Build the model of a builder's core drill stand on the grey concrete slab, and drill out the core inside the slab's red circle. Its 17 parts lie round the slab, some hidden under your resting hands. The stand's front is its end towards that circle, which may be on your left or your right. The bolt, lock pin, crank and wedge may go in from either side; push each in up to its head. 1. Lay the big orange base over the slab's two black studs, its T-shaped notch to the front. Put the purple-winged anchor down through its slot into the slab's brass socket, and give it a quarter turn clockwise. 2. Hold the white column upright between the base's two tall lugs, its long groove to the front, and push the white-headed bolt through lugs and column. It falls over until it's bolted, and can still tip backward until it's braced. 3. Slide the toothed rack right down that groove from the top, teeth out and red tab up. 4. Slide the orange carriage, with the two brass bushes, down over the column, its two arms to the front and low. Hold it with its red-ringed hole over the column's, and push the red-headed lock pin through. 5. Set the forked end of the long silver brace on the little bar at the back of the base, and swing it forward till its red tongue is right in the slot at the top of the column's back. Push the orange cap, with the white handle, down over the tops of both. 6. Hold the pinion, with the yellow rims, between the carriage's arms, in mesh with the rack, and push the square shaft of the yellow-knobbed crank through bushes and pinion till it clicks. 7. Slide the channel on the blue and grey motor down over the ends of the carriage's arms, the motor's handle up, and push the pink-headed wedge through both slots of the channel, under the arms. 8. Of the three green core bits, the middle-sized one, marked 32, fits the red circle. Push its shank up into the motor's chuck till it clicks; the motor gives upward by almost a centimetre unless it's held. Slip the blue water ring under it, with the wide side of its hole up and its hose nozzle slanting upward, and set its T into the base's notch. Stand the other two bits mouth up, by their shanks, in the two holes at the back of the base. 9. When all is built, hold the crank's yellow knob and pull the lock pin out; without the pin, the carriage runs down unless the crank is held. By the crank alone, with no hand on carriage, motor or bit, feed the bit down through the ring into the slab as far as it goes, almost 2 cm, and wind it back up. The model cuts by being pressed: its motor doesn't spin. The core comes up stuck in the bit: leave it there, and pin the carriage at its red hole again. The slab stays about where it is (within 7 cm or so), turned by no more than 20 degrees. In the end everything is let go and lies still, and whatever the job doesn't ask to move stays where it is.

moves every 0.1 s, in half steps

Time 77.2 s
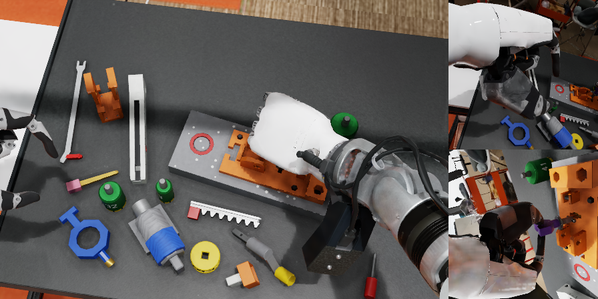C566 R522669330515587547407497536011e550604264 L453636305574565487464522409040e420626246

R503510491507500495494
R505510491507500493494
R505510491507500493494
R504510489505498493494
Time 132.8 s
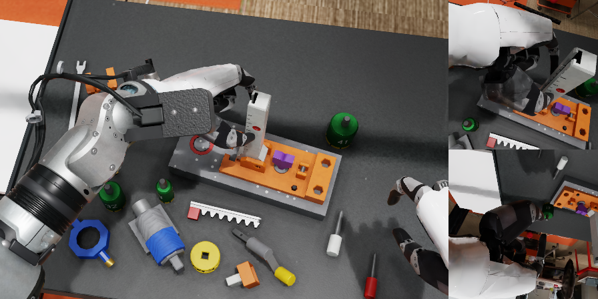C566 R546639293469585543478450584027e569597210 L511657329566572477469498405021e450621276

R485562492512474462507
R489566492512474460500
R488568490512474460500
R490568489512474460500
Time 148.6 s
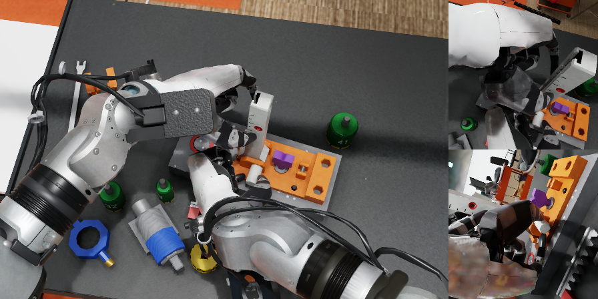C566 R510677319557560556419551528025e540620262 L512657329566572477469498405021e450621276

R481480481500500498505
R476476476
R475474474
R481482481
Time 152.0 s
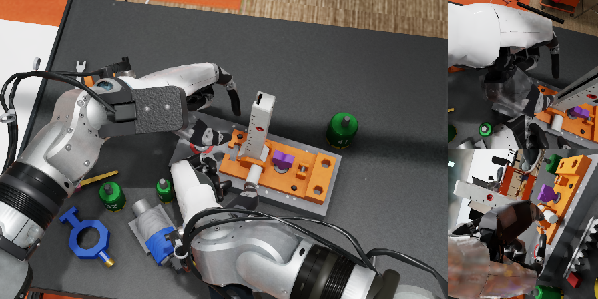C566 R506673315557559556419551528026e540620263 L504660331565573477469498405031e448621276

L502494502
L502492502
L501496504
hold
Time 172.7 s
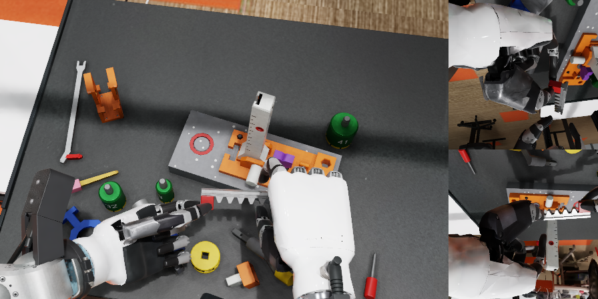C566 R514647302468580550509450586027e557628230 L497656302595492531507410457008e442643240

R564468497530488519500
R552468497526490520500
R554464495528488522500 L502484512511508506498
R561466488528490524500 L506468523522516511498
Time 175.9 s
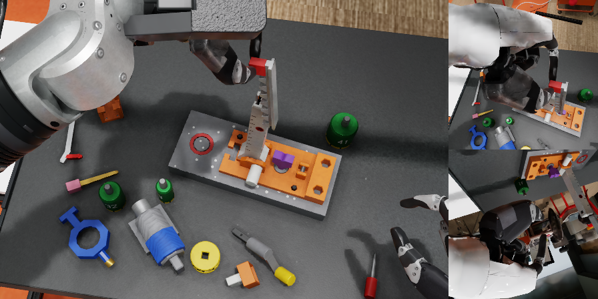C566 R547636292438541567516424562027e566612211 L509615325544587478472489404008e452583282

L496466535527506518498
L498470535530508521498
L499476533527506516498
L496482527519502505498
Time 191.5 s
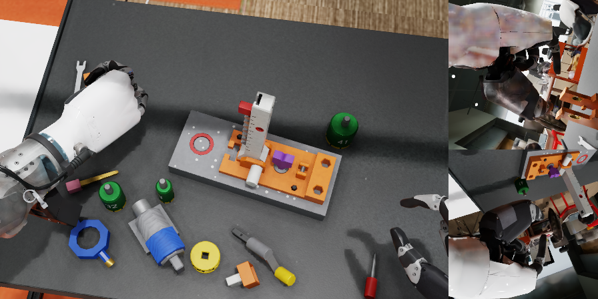C566 R547636292438541567516424562028e566612211 L461668348479556580403501474049e434611275

L487512494
L487512494
L489510496
L491506497
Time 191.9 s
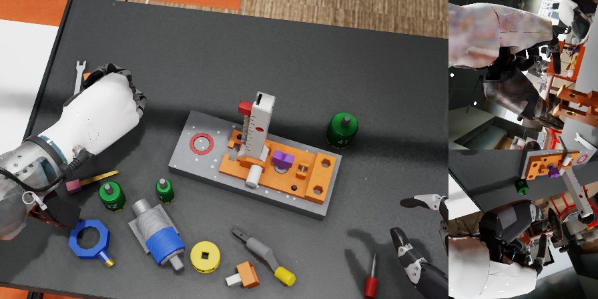C566 R547636292438541567516424562028e566612211 L460669347478557579404500473049e434611275

L494504499
hold
hold
hold
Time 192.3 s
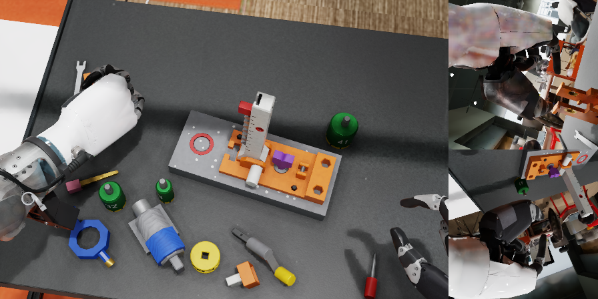C566 R547636292438541567516424562028e566612211 L459669347478557579404500473049e435612275

hold
L495514509
L491528518
L489532522
L486524525
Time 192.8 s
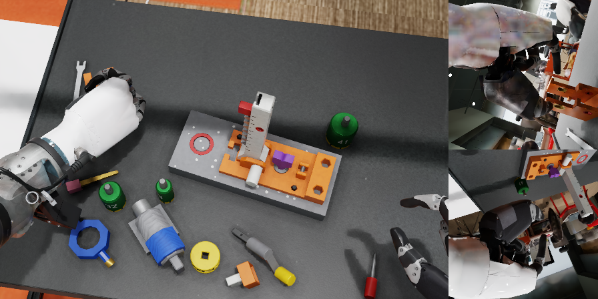C566 R547636292438541567516424562028e566612211 L459674349479557579403500474049e439616275

L487512520
L490508514
L489502508
L496502503
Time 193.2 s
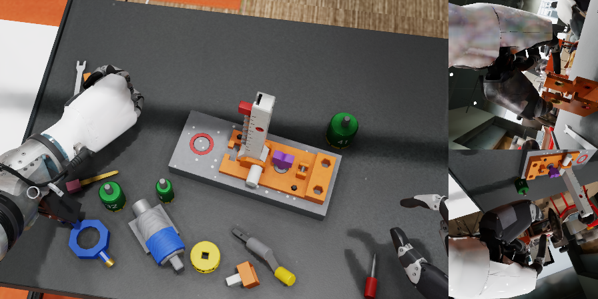C566 R547636292438541567516424562028e566612211 L458676352478557579404500473049e443620275

L496500503500500500485
L500502502500500500485
L498502502500500500460
L498500500498500500464
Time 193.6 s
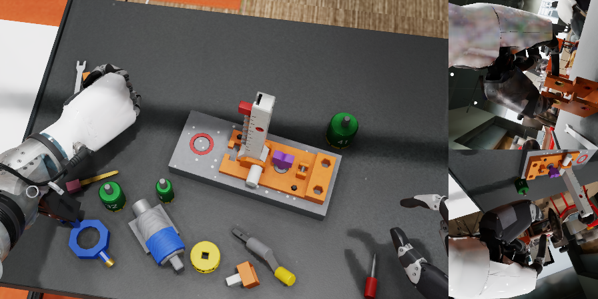C566 R547636292438541567516424562028e566612211 L458676352478557579404500473033e443620275

L498502500498500500474
L500502500498500500474
L502500500500500500474
L502484498
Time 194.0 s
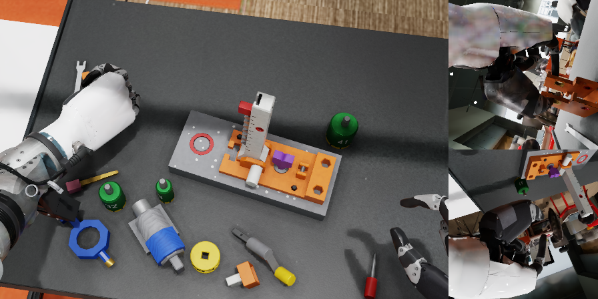C566 R547636292438541567516424562028e566612211 L457675352478557579404500473033e443620275

L502466500
L502454500
L510448500
L512466498
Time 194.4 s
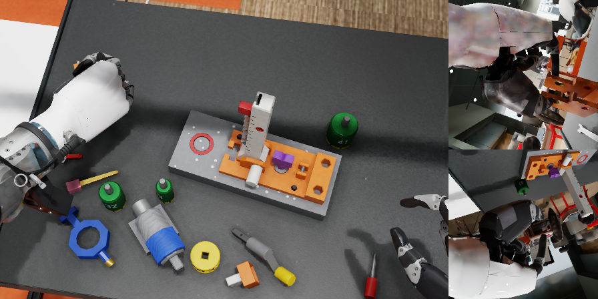C566 R547636292438541567516424562028e566612211 L456669352477558578404500471033e437613276

L510482498
L510494500
L503490506
L501488508
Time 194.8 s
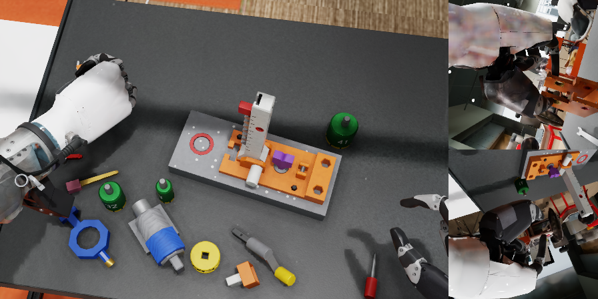C566 R547636292438541567516424562028e566612211 L457669351478559578404500472033e436611276

L501488506
L501490506
L503492504
L503494504
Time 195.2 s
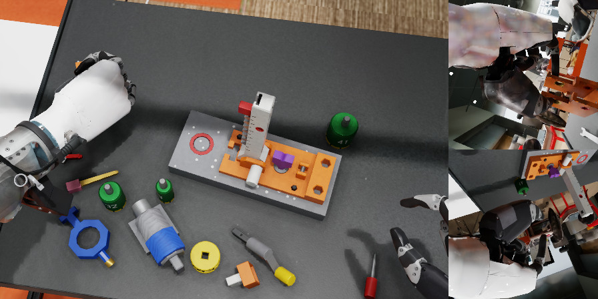C566 R547636292438541567516424562028e566612211 L457668351477558579404500473033e436611276

L502496502
hold
hold
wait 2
L512478502492492491490
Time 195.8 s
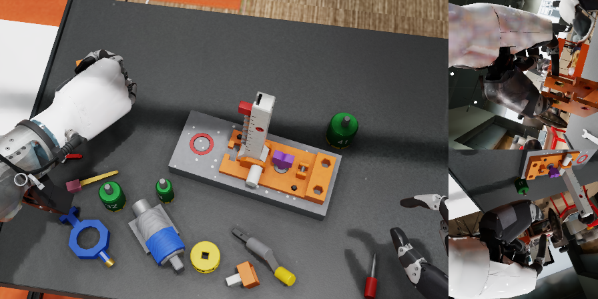C566 R547636292438541567516424562028e566612211 L458667352478557579404500472033e436610276

L523456502487484480490
L534454494477478471490
L540468483472476466490
L545472478470476466490
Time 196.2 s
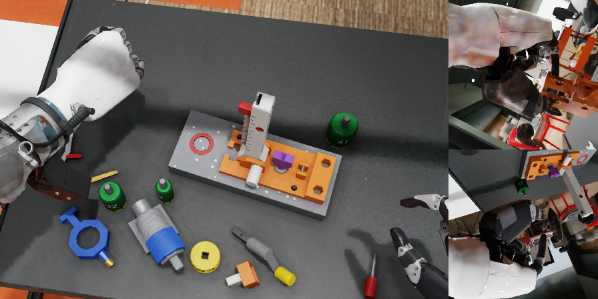C566 R547636292438541567516424562028e566612211 L462658352477568570409510460033e434603277

L547470478470476466490
L551466477470478466490
L549464476470478466490
L551460475470478466490
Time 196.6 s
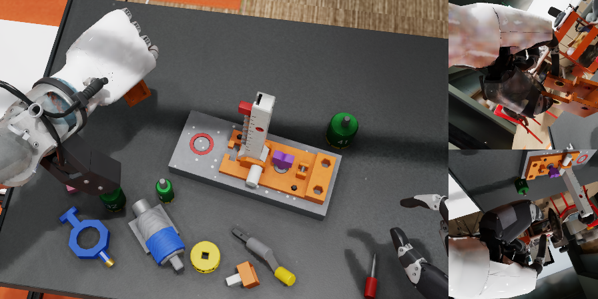C566 R547636292438541567516424562028e566612211 L469652349480582554418517445033e433598277

L553458475470480466490
L553456475470480466490
L551456475470480464490
L553454475470482464490
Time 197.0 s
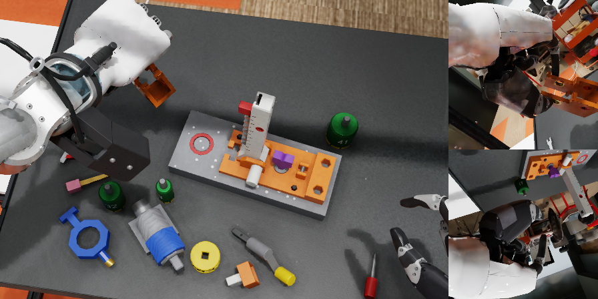C566 R547636292438541567516424562028e566612211 L475645345489592537430519431033e434595278

L553452475470482464490
L555450475470484464490
L557450474470484464490
L559450474470484464490
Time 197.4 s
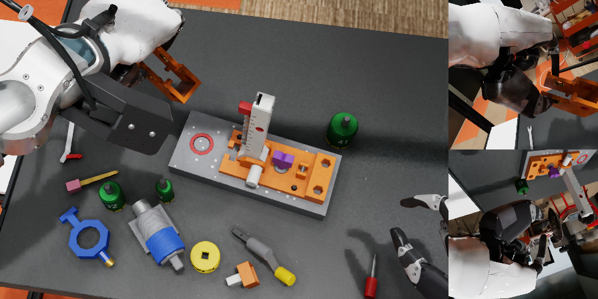C566 R547636292438541567516424562028e566612211 L482638342503598520443518420033e436592279

L557450474470484464490
L554450473470486464490
L552450473470486464490
L555452475470488464490
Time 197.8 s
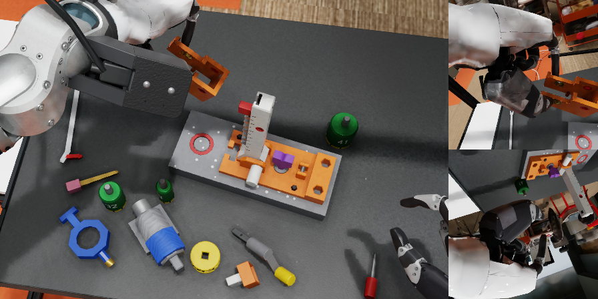C566 R547636292438541567516424562028e566612211 L489631338519598504455512411033e439590280

L557454474470488464490
L559460474470488464490
L556466472472488466490
L543474481482492475490
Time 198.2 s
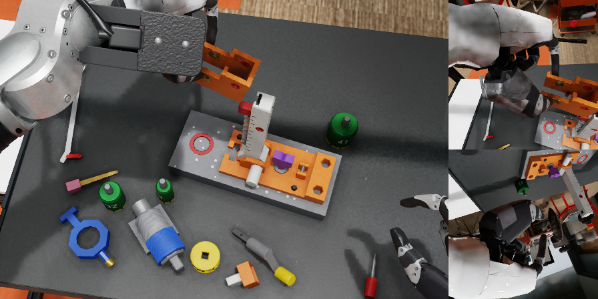C566 R547636292438541567516424562028e566612211 L497626334537593490466504406033e442589281

L538486484484496478490
L536496484487498482490
L538500484487498482490
L532500487489498486490
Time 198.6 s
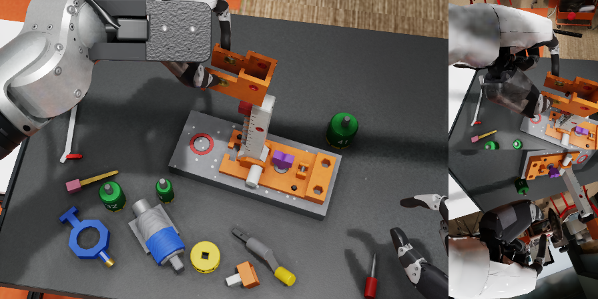C566 R547636292438541567516424562028e566612211 L501627333545588485470499405033e444590281

L525502490492500489490
L517506493497502492490
L513510494499502494490
L515510493499504494490
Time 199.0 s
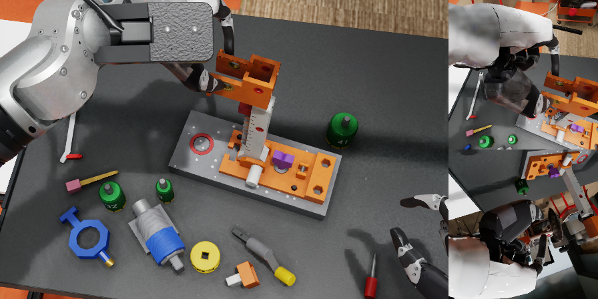C566 R547636292438541567516424562028e566612211 L502629333548586484472497404033e444592282

L515506493499504496490
L515500493501506496490
L515496493501506496490
L513496492501506496490
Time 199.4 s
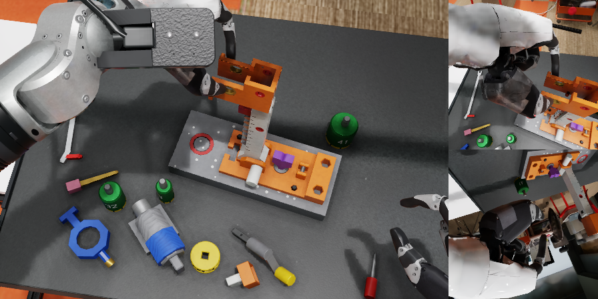C566 R547636292438541567516424562028e566612211 L502630332548586483472497404033e444593282

L511494494
L513494492501504496490
L513492494
L511494494
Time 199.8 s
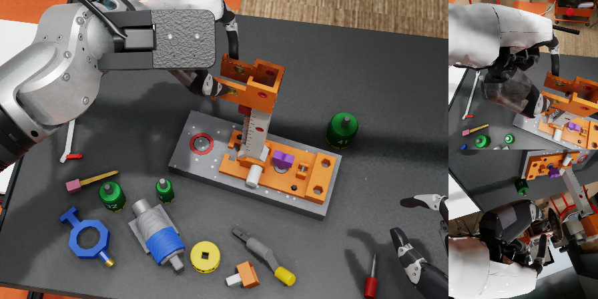C566 R547636292438541567516424562028e566612211 L503630332549586483471498404033e444593282

L506498497
L504498497
hold
hold
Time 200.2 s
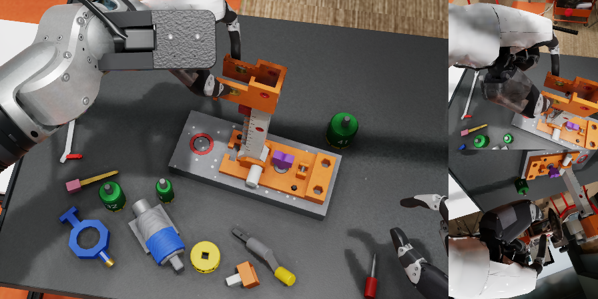C566 R547636292438541567516424562028e566612211 L503629332549585483471498404033e444593282

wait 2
L498504500
L498506502
L500506500
L500506500
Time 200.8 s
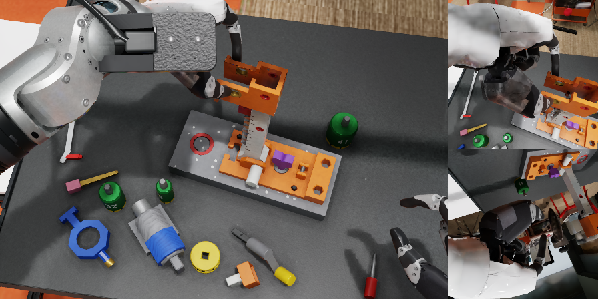C566 R547636292438541567516424562028e566612211 L504630332549585483470498405033e444593282

L500508500
L498508500498500500490
L498508500
L500508500
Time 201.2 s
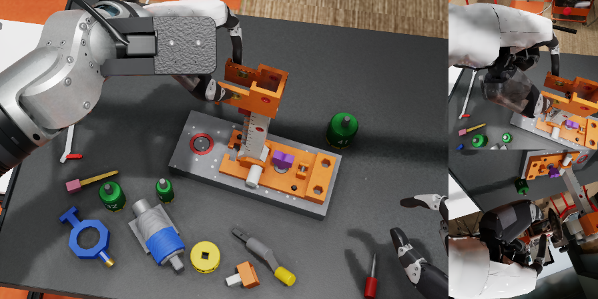C566 R547636292438541567516424562028e566612211 L504631331549585482470497405033e444594282

L500510500
L500510500
L498508500
L498504500
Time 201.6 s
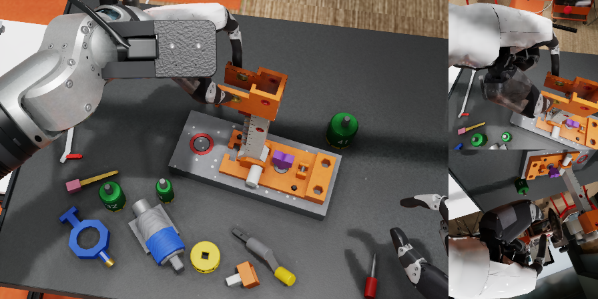C566 R547636292438541567516424562028e566612211 L504633331550585482470497405033e444595282

hold
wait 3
L500508500
L500514498500500502490
L498518500
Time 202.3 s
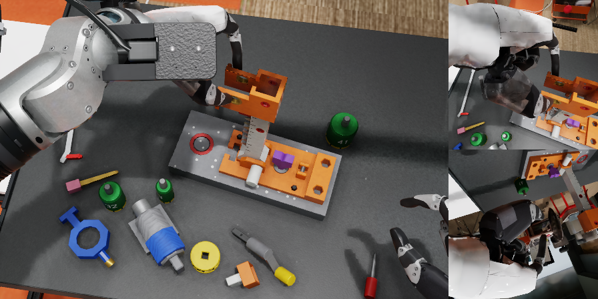C566 R547636292438541567516424562028e566612211 L504634331550585482470497405033e444595282

L498518500
L498514500
L500514502
L500514502
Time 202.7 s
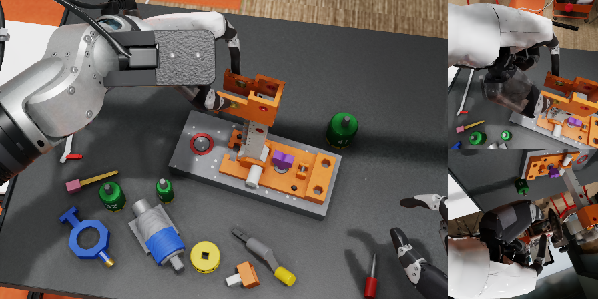C566 R547636292438541567516424562028e566612211 L504636331550585481470496405033e444597282

L498514502
L496508503
L498504502
hold
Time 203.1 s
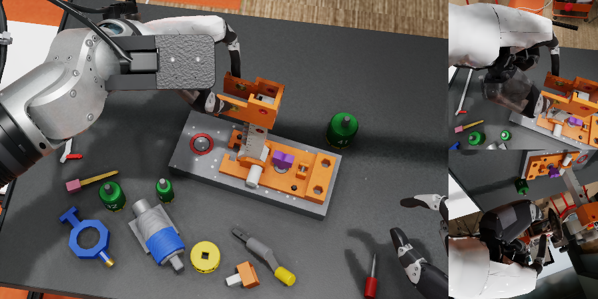C566 R547636292438541567516424562028e566612211 L503638331550585481470496405033e444597282

hold
hold
L498510502
L500520500
L500526500
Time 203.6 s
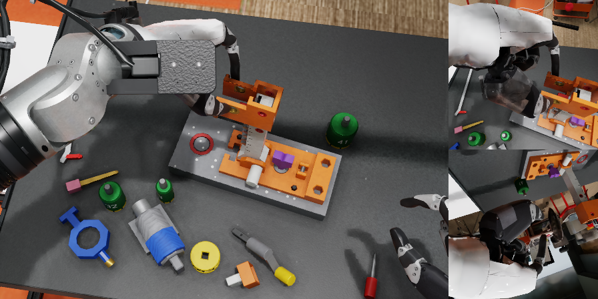C566 R547636292438541567516424562028e566612211 L503640331549585482470497405033e444598282

L500528502
L500528502
L498530500
L498530500
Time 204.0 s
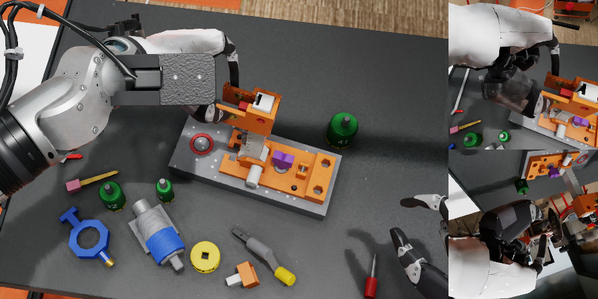C566 R547636292438541567516424562028e566612211 L503645332549585482471497404033e444601282

L498530500
L500528500
L500524500
L500520500
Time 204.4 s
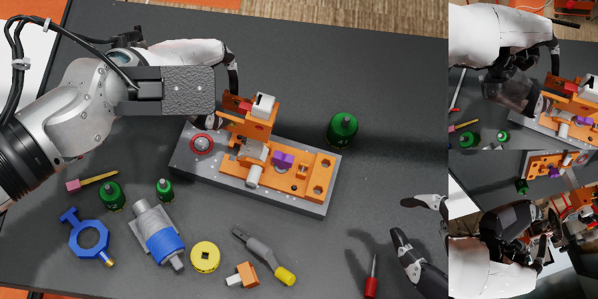C566 R547636292438541567516424562028e566612211 L503649332549585482470497405033e444604281

L498518500
L498518500
L498520500
L500516498
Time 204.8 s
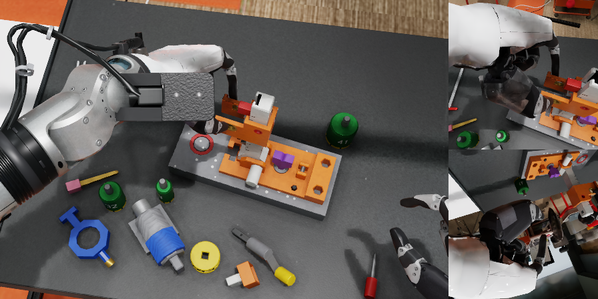C566 R547636292438541567516424562028e566612211 L503652332549585482470497405033e445605281

L500510500
L500504498
hold
hold
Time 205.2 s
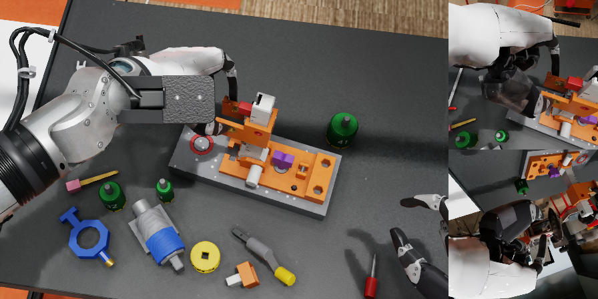C566 R547636292438541567516424562028e566612211 L503653332549585482470497405033e445606281

hold
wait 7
R500508500499496484500
R498514498499490470500
R497526496499486458500
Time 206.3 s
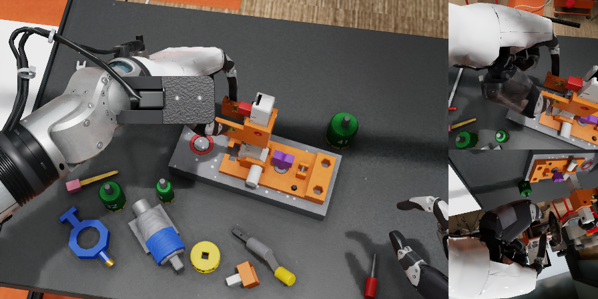C566 R546638292440548564506423564028e567610212 L503653332549585482470497405033e445606281

R497530494499484456500
R499536494499484456500
R501536492497484456500
R501536494497484456500
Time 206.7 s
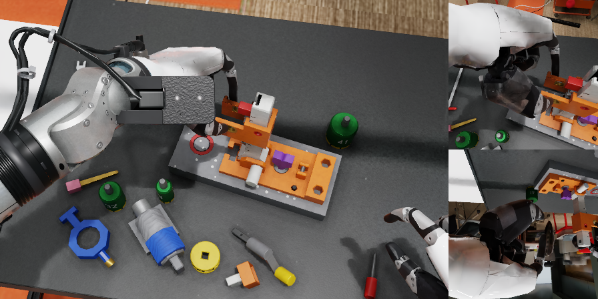C566 R546644290448564557480426565028e568608213 L503653332549585482470497405033e445606281

R503536493499482456500
R501536494499480456500
R503540491499482456500
R502542489497482456500
